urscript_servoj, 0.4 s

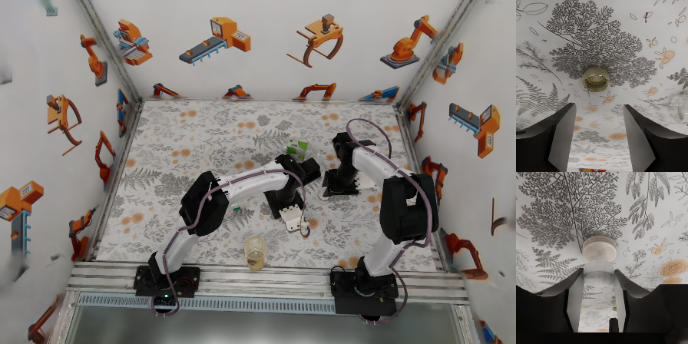R joints 11 102 68 -57 0 102, 302 -214 44, -2 0 -100, -100 0 2, 32. L joints -58 128 108 -71 -2 101, 264 -43 52, -1 1 -100, -39 92 2, 52. Camera -135 6 942, 49 2 -87, 3 -100 -1
servoj([0.1970, 1.7730, 1.1793, -0.9908, -0.0081, 1.7768]) # right
rq_move(171) # right
servoj([-1.0114, 2.2352, 1.8827, -1.2384, -0.0332, 1.7576]) # left
rq_move(118) # left

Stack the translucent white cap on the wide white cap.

servoj([0.1983, 1.7830, 1.1295, -0.9163, -0.0120, 1.7786]) # right
rq_move(184) # right
servoj([-1.0100, 2.2557, 1.8090, -1.1188, -0.0255, 1.7609]) # left
rq_move(115) # left
